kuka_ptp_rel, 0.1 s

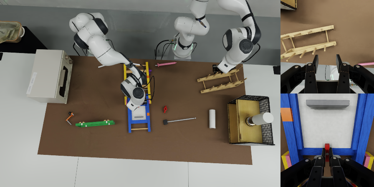R joints 17 37 21 -90 -15 122 39, 567 12 27, 0 0 -100, 10 -100 0, 10. L joints -15 -30 26 -126 14 97 6, 385 536 294, 0 0 -100, 6 -100 0, 43. Camera 875 42 1449, -27 -1 -96, -4 100 0

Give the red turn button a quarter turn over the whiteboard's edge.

R: PTP_REL {A1 0.00, A2 -0.04, A3 0.07, A4 0.14, A5 0.01, A6 -0.19, A7 0.03}
R: GRIP(0.0)
L: GRIP(42.5)
